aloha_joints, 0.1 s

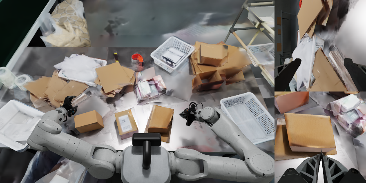R joints -63 20 51 -124 51 12 38, 361 -255 245, 40 48 -78, 91 -34 26, 4. L joints 113 36 -53 -90 -27 -30 23, 461 515 238, 82 -17 -54, -55 -2 -83, 82. Camera -149 24 1281, 56 2 -83, 2 -100 -1
[1.981, 0.626, -0.931, -1.574, -0.472, -0.526, 0.396, 1.00, -1.106, 0.348, 0.889, -2.160, 0.898, 0.211, 0.664, 0.05]

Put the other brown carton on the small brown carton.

[1.936, 0.549, -0.771, -1.544, -0.340, -0.575, 0.614, 1.00, -1.106, 0.348, 0.889, -2.160, 0.898, 0.211, 0.664, 0.05]
